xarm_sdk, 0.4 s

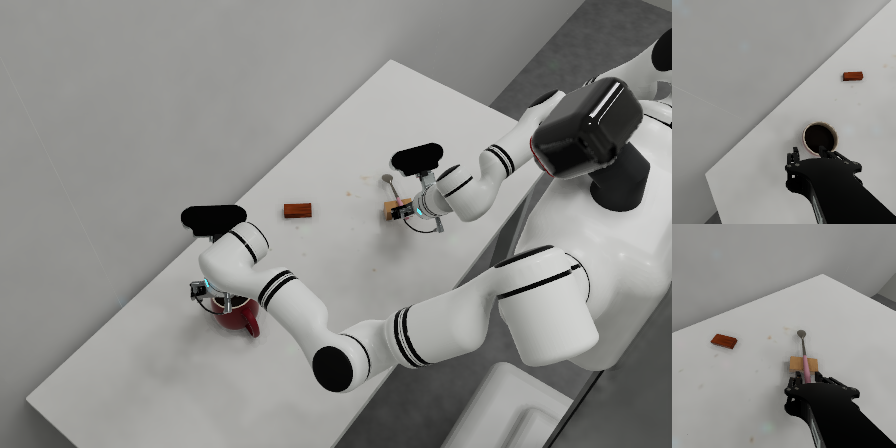R 359 -144 44, 44 -31 -84, -59 -81 0, 31. L 499 274 133, 40 -11 -91, -64 -74 -19, 43. Camera -56 662 1199, 36 -48 -80, -80 -59 0
right.set_servo_cartesian([358.5, -143.7, 44.1, -179.8, -32.4, -35.9])
right.set_gripper_position(419)
left.set_servo_cartesian([498.9, 273.8, 133.1, -168.0, -21.5, -45.5])
left.set_gripper_position(586)

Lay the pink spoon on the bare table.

right.set_servo_cartesian([359.8, -144.2, 42.9, -180.0, -32.3, -35.5])
right.set_gripper_position(0)
left.set_servo_cartesian([498.8, 273.8, 133.1, -168.1, -21.5, -45.5])
left.set_gripper_position(573)
